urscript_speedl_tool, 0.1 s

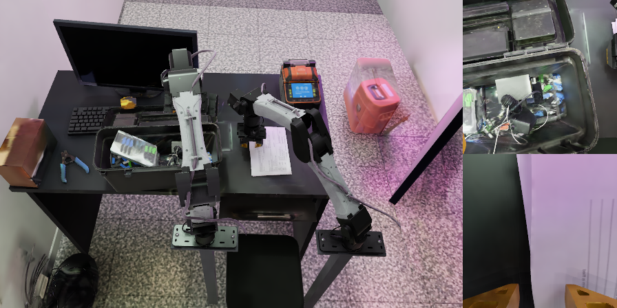R 75 1121 828, 2 100 2, 100 -2 -3, 26. L -111 825 742, 1 88 48, 100 2 -6, 94. Camera 1143, 0 82 57, 100 0 0

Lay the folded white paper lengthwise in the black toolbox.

speedl(in_tool([0.000, 0.000, 0.000, 0.00, 0.00, 0.00]), a=5) # right
rq_move(184) # right
speedl(in_tool([0.000, 0.000, 0.000, 0.00, 0.00, 0.00]), a=5) # left
rq_move(0) # left
